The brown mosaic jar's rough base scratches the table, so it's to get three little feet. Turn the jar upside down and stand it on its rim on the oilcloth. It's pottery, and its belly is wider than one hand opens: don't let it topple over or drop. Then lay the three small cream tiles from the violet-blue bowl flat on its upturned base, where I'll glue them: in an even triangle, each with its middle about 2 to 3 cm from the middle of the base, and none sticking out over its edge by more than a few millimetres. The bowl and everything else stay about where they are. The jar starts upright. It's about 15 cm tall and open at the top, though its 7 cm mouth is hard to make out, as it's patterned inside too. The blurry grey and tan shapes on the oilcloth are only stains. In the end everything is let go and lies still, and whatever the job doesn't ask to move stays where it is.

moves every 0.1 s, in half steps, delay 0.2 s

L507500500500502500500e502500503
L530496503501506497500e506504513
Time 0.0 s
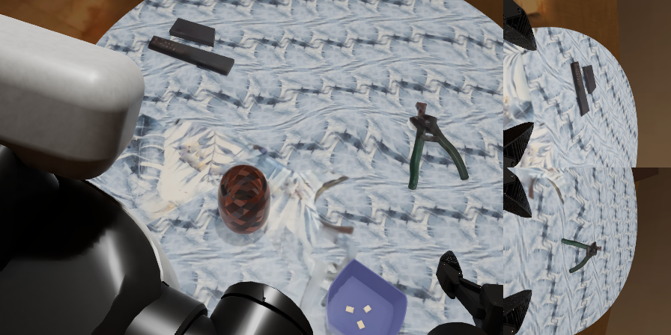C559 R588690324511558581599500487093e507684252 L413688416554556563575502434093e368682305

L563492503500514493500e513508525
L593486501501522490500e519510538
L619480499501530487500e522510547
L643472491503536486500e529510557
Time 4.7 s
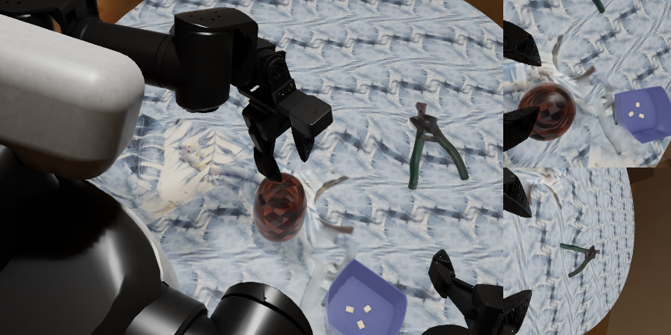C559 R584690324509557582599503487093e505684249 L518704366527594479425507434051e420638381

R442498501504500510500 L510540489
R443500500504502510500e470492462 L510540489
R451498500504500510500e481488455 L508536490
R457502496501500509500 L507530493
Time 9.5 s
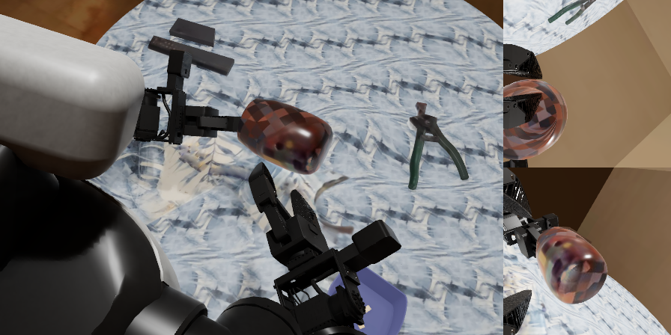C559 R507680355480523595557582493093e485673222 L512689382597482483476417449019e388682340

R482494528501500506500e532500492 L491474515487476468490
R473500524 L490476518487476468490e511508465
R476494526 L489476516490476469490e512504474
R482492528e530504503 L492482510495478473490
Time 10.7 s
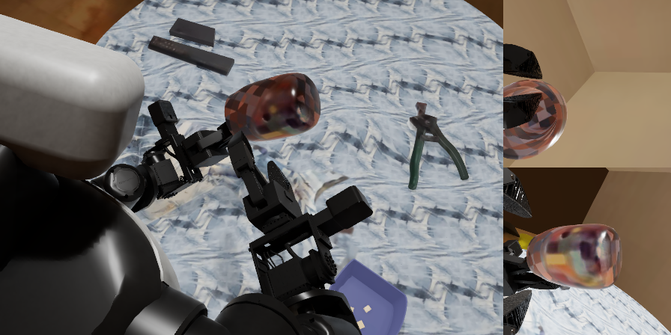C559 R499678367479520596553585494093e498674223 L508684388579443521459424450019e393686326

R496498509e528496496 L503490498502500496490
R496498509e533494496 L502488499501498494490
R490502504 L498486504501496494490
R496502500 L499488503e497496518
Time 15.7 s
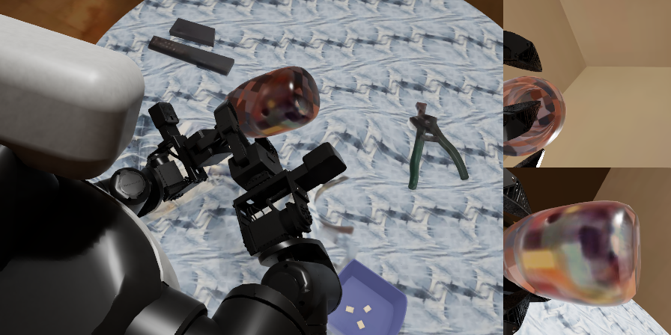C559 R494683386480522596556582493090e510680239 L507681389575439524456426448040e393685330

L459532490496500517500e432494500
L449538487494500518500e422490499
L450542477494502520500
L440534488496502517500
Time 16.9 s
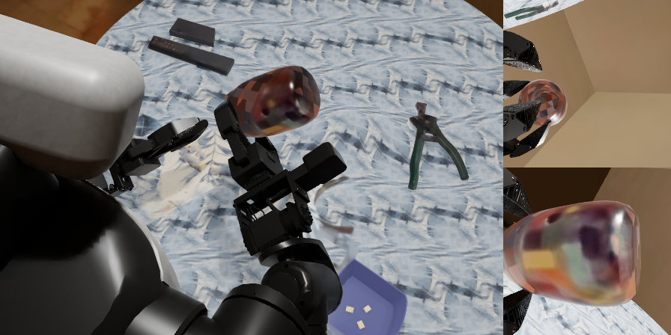C559 R494682386480521596556582493090e510680239 L477692388586457527472416454040e358677328

L469456503
L492484498
hold
hold
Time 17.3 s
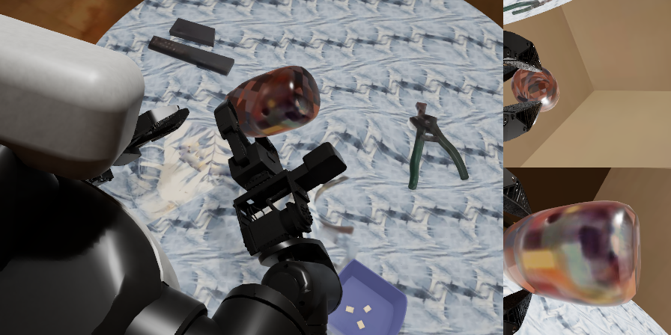C559 R494682386480521596556582493090e510680239 L469685389586456527472416454040e350673328

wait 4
R503506501501502497490e500500500
R512524504497504492490e503500501
R520552506494504483490e506500501
R532576506493506474490e508498502
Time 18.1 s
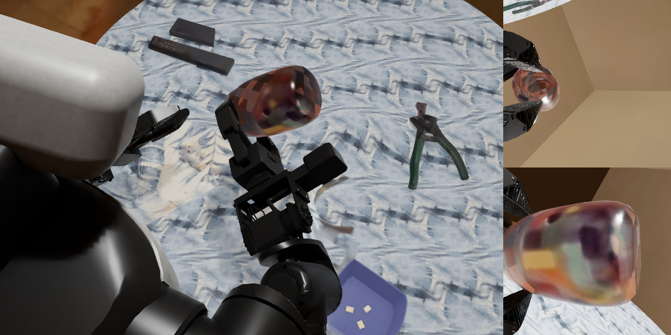C559 R495683386482521596557582493090e510680238 L470685388586456527472416454040e350673328

R538588504493506469490e512498500
R538598500491504463490e514496500
R538602497492502458490e515496502
R535602492492498453490e514496500
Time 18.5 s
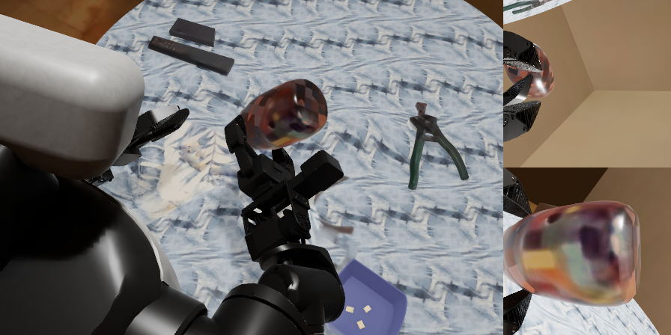C559 R502698387491528596572568487090e512679238 L470685388586456527472416454040e350672328

R527600486493494450490e514496500
R519590481495490451490e516496499
R510586478495486454490e514496500
R502578477494482457490e514496500
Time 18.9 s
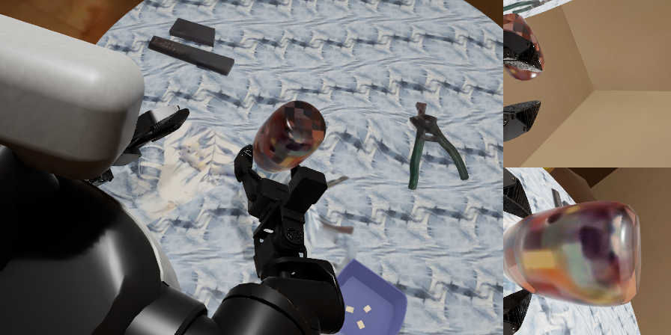C559 R509717385500533594592538487090e515678238 L470685388586456527472416454040e350672328

R498566478495482461490e513496501
R495554480496484467490e510496501
R494542483497488476490e507498500
R496526490499492487490e506498501
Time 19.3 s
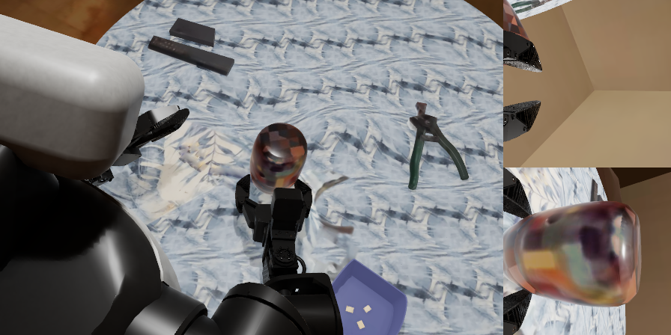C559 R509731380498536593600508499090e517678238 L470685388586456527472416454040e350672328

R501510497499498494490e504500502
R504502502
R504498502
R504496502
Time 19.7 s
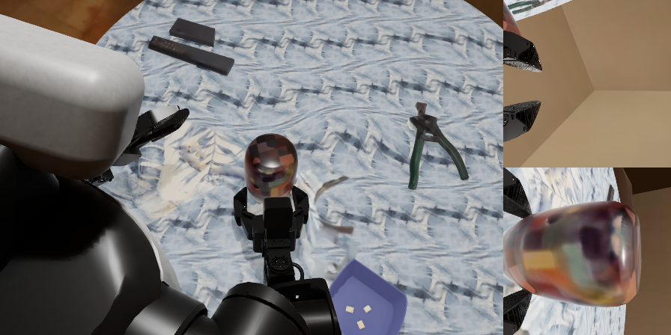C559 R508736378497538592600500504090e518677238 L470685388586456527472416454040e350672328

R504498502
R504498502
hold
hold
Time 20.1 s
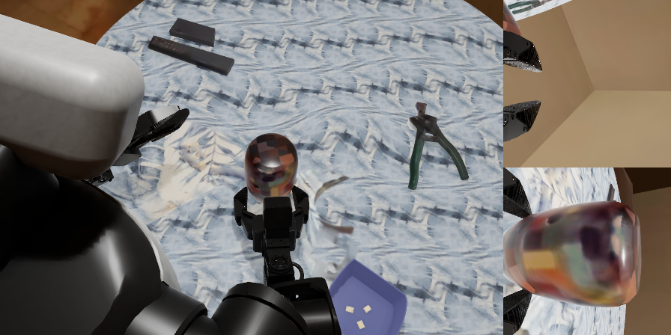C559 R508736378497538592600500503090e518677238 L470685388586456527472416454040e350672328

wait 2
R500508500
R500518500
R500524500
R499524498
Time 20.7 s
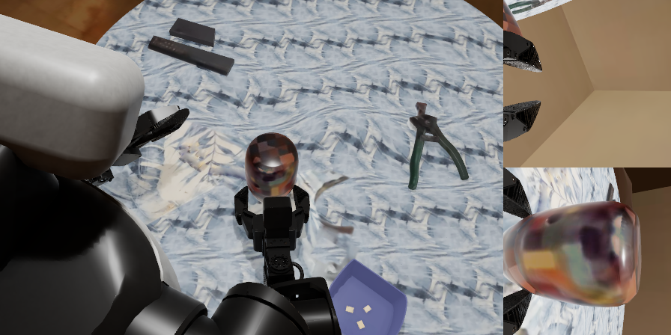C559 R509736379498538593600499503090e518677238 L470685388586456527472416454040e350672328

R500518500
R499516498
R498508501499500498514
R497506499
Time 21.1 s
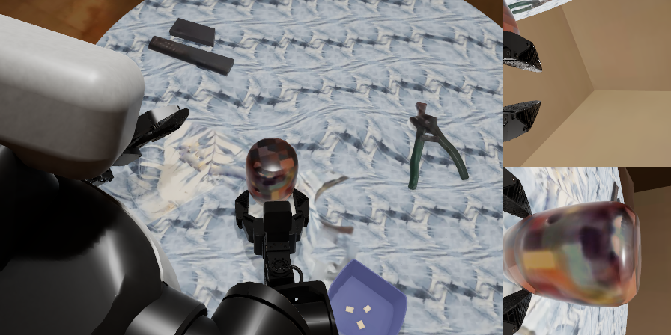C559 R509740378498538593600499503090e517678239 L470685388586456527472416454040e350672328

R499506498
R498508497
R499510494
R499510494
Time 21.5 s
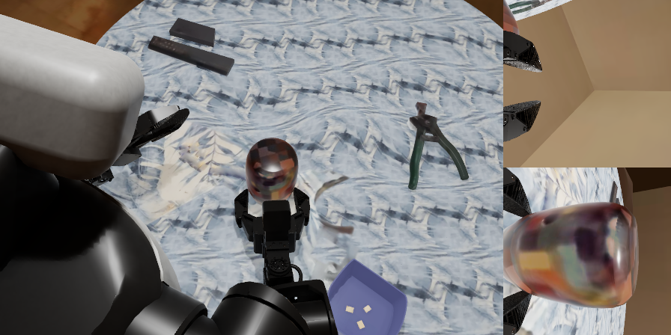C559 R509740379498537593600498503092e517678240 L470685388586456527472416454040e350672328

R499510494
R498506489
R499502487
R500496481
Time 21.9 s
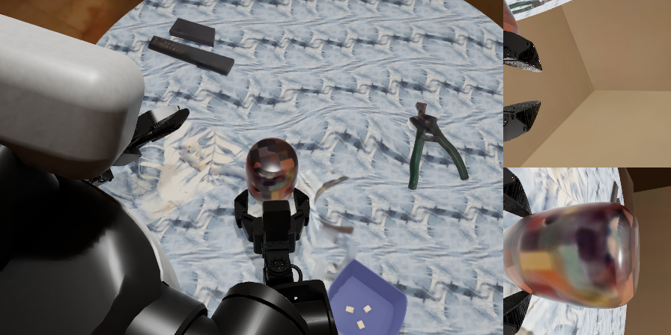C559 R509740379498538593600498503092e517678240 L470685388586456527472416454040e350672328

R502492477
R504492472
R504490472
R503488467491500501500
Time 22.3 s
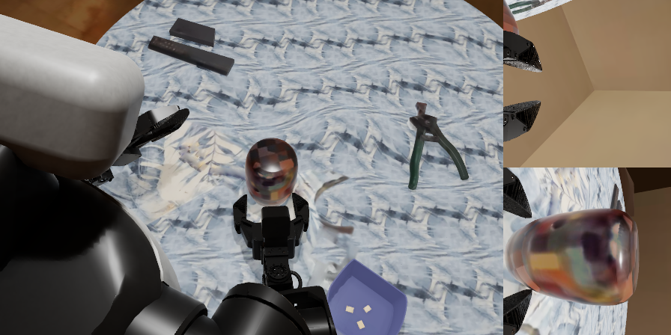C559 R508739375498538593600499503092e518677236 L470685388586456527472416454040e350672328

R505486466484500501500
R506474468477494498500
R505472466469486496500
R513458471474478493500
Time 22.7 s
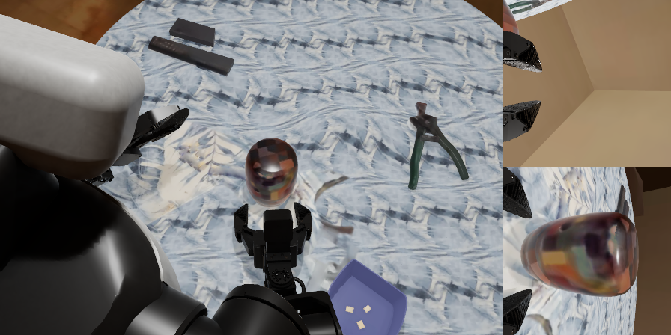C559 R509738369498544590600499503092e521674232 L470685388586456527472416454040e350672328

R516452476479474492500
R519454474478474490460
R520448478480474491460
R522442479480472491460
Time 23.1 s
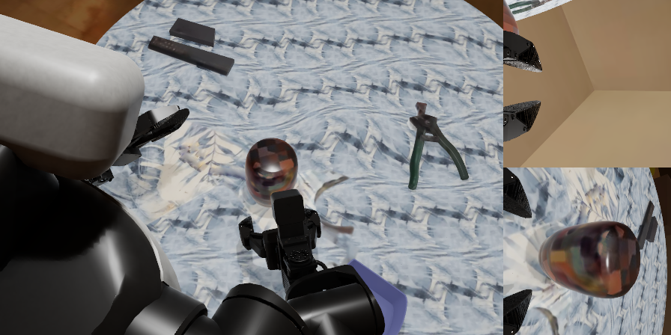C559 R510732360486565575598498520090e535665232 L470685388586456527472416454040e350672328

R525442480478472490460
R527440483479474489468
R527438483480474491478
R525440480483478492490
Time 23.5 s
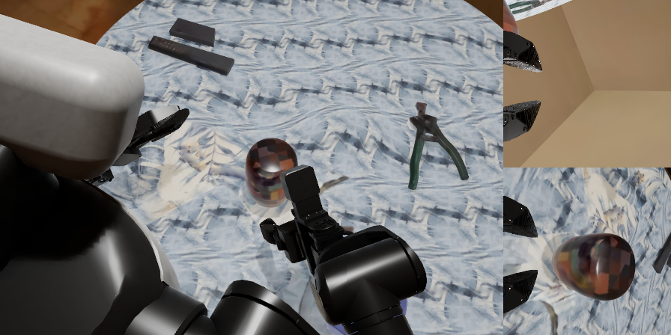C559 R513723353476578557592499540039e548657239 L470685388586456527472416454040e350672328

R526442481489482493500
R514466489493490497500
R509488499
hold
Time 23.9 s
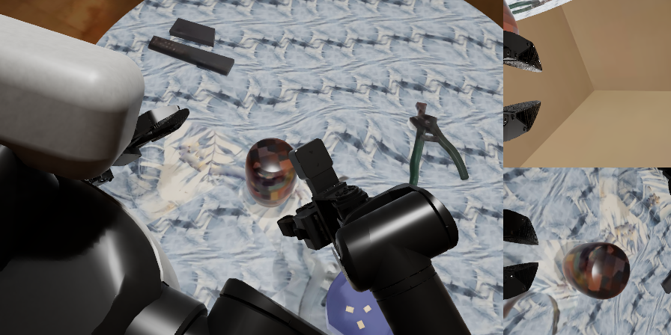C559 R517713348472585544585500553023e557649246 L470685388586456527472416454040e350672328

hold
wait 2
R502504496499498498500e505490497
R515516483497494495500e516466492
R538530462492490491500e530434484
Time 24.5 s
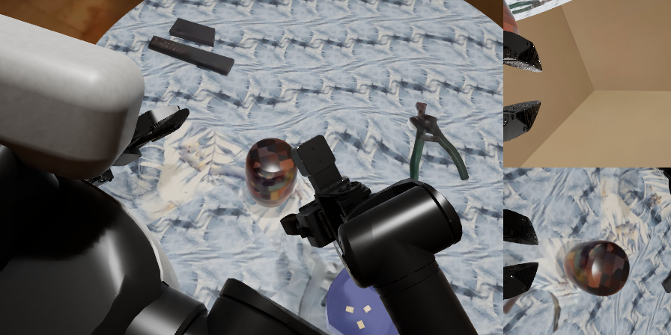C559 R518712348472586543584500554023e558647247 L470685388586456527472416454040e350672328

R565544438484492489500e536406478
R590546418481496488500e531388471
R610542401481500488500e521378461
R619532388481506488500e507380458
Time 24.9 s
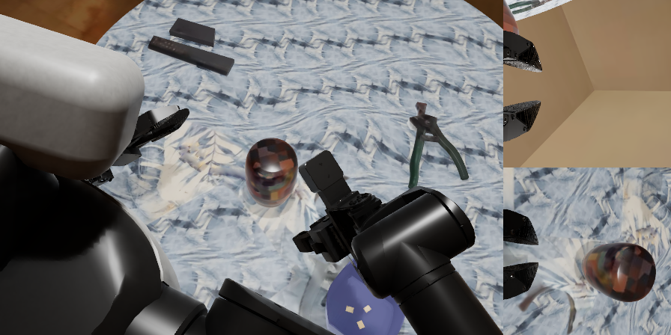C559 R523717342474589537581500559023e563637244 L470685388586456527472416454040e350672328

R615520390483510487500e496394460
R597506409488512491500e489418464
R562500440492510495500e491450478
R529500475498504497500e495480489
